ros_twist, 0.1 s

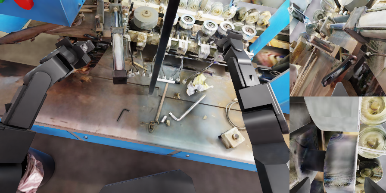R 762 -481 247, 92 -34 -21, 19 -8 98, 56. L 690 182 320, 83 -50 -26, -50 -45 -74, 0. Camera 230 88 766, 42 -16 -89, -18 -98 9

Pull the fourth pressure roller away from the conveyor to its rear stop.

right_twist: {linear: {x: 0.002, y: 0.003, z: 0.004}, angular: {x: -0.01, y: -0.05, z: -0.01}}
right_gripper: {position: 0.047}
left_twist: {linear: {x: 0.000, y: 0.000, z: 0.000}, angular: {x: 0.00, y: 0.00, z: 0.00}}
left_gripper: {position: 0.000}
